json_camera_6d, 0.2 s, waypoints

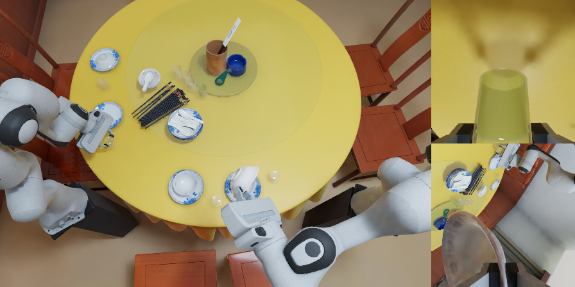R 68 129 745, -43 -78 46, -66 -8 -75, 4. L -507 -14 1303, 54 55 64, 31 -83 46, 45. Camera 1264, -1 -39 -92
{"right": {"position": [0.068, 0.129, 0.745], "rotation": [-0.620, 0.623, 0.477, -0.656, -0.079, -0.750], "gripper": 0.004}, "left": {"position": [-0.507, -0.014, 1.303], "rotation": [-0.784, 0.049, 0.618, 0.309, -0.833, 0.458], "gripper": 0.045}}

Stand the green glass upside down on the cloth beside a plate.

{"right": {"position": [0.068, 0.129, 0.745], "rotation": [-0.620, 0.623, 0.476, -0.656, -0.080, -0.750], "gripper": 0.000}, "left": {"position": [-0.510, -0.014, 1.315], "rotation": [-0.619, 0.100, 0.779, 0.341, -0.859, 0.382], "gripper": 0.039}}
